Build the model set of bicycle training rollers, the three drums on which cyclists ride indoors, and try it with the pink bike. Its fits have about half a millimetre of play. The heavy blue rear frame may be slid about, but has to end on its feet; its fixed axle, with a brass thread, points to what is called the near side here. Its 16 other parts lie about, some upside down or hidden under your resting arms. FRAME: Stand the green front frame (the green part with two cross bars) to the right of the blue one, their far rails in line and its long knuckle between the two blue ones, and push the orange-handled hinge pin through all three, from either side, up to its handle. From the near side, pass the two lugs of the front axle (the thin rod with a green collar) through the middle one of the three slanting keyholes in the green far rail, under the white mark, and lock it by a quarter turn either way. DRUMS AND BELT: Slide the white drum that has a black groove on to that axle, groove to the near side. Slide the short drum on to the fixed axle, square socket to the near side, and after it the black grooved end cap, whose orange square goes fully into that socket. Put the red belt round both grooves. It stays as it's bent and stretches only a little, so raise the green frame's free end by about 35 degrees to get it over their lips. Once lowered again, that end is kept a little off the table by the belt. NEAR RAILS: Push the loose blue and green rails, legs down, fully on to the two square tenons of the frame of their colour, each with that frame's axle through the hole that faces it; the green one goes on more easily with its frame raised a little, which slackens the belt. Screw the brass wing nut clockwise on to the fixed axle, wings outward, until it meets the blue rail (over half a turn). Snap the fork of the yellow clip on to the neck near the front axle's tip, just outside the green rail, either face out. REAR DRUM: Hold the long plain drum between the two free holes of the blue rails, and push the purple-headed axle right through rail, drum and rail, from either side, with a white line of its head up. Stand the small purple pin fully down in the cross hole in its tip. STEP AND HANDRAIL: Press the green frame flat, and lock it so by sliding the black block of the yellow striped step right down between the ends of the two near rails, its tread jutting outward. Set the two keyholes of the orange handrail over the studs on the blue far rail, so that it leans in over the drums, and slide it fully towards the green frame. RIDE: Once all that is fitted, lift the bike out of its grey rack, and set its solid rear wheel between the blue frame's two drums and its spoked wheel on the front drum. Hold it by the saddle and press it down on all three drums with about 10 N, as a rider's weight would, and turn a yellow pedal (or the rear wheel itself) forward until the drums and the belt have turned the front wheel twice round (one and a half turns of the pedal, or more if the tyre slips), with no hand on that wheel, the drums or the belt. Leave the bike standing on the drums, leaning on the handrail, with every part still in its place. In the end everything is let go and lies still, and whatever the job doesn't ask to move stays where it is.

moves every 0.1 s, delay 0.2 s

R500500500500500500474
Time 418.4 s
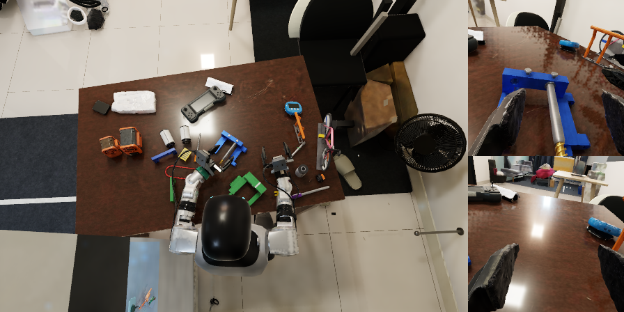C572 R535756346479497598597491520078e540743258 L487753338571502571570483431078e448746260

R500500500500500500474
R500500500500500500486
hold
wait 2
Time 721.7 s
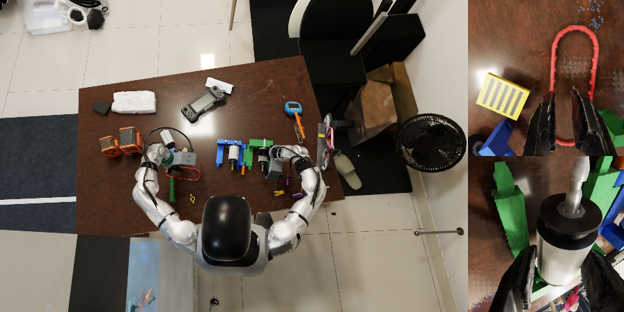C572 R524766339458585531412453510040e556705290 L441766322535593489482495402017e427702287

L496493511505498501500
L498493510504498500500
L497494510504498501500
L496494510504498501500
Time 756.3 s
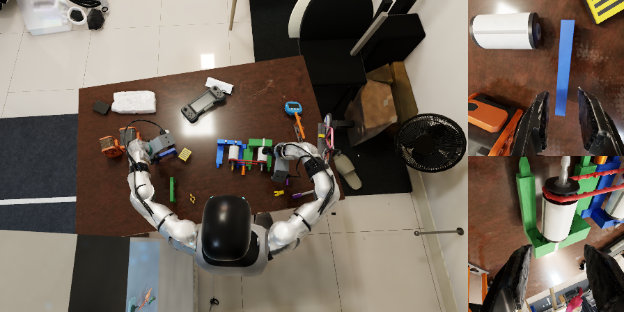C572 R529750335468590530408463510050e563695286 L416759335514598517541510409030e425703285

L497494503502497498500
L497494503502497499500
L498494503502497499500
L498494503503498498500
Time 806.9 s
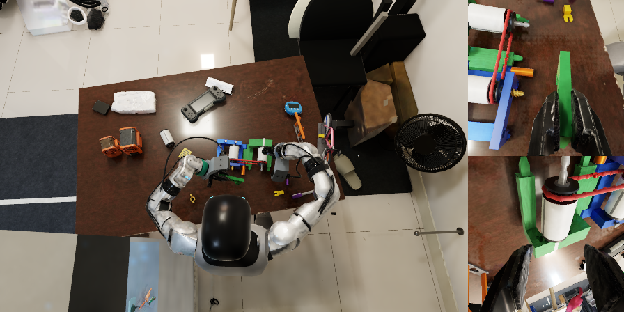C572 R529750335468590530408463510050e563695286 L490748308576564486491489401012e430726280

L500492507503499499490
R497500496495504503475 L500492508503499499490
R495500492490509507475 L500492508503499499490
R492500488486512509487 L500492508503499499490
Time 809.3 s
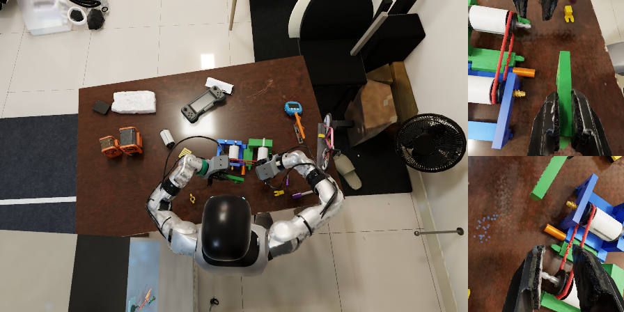C572 R513749315426567497474475593026e567699280 L490747309576564487491491401012e430725280

R492500488484513510500 L500497503
R494500492489509506500 L500497503
R495500493491508506500 L500498503
R495501492491507506500 L500498502
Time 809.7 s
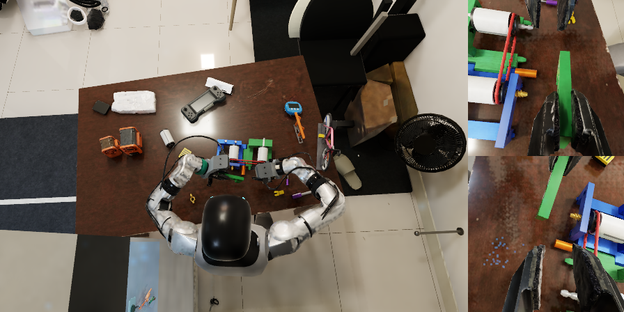C572 R510748311419559498490489599026e569700278 L490746309576564488491492401012e430725280

R495501491490508506500 L500498502
R496500492490508506500 L500498502
R496500491489508506500 L500498502
R495501491489508506500 L500498502
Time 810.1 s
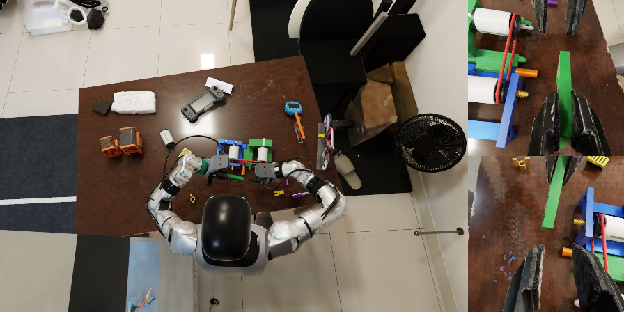C572 R509748309415553500499497600026e570701276 L490746309576564488491492401012e430725280

R496501493492506504500 L500498502
R499501495495504502500 L500498502
R501502497497502501500 L500499502
R501502497
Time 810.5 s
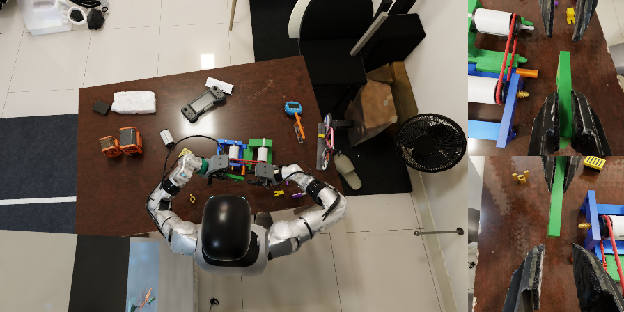C572 R507748308413549502505505600026e570701275 L490746309576564488491492401012e430725280

R500502497
R500502497
R500502497
R500502497
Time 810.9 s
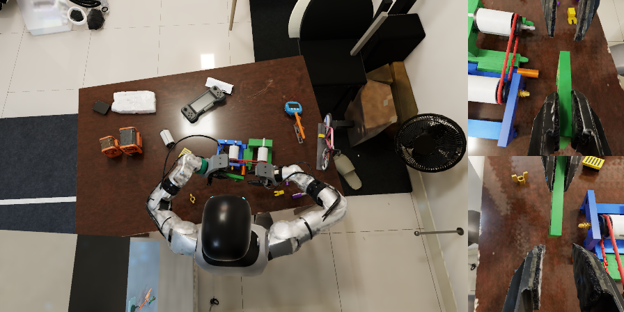C572 R507748308412548502506506600026e570701275 L490746310576564488492492401012e430725280

R500502497
R500502497
R500502498
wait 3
R494504500
R488507500
R485510500
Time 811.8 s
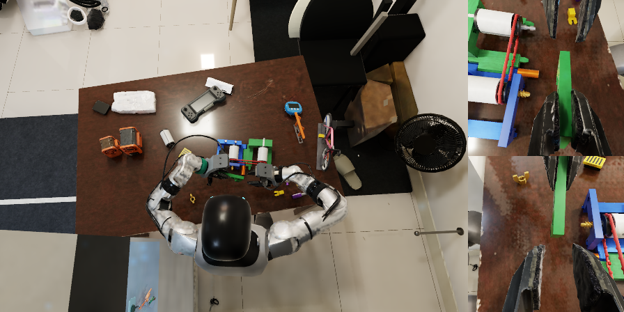C572 R507748307412548502507508599026e570702275 L490746310576564488492492401012e430725280

R487510500501500498500
R492507501
R493506501
R492505500
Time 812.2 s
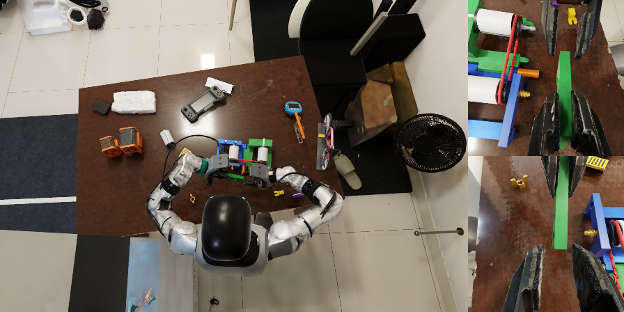C572 R502751307412547502508509599026e568704277 L490746310576564488492492401012e430725280

R491505500
R495503501
R496503501
R495503501
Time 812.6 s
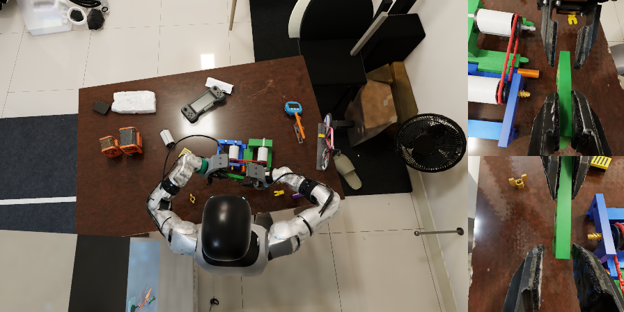C572 R499752307412548502508509599026e567706279 L490746310576564488492492401012e430725280

R495502501
R496502501
R496503501
R496502501
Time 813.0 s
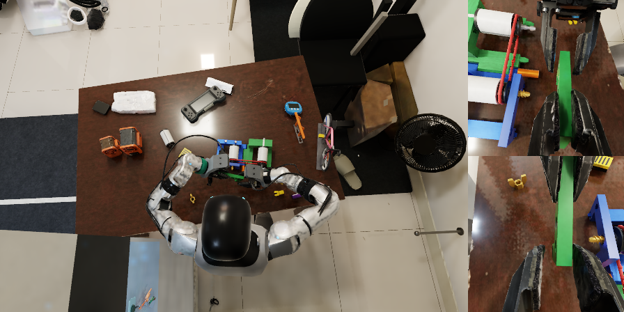C572 R498753307412548502508509599026e566707280 L490746310576564488492492401012e430725280

R498501501
hold
hold
hold
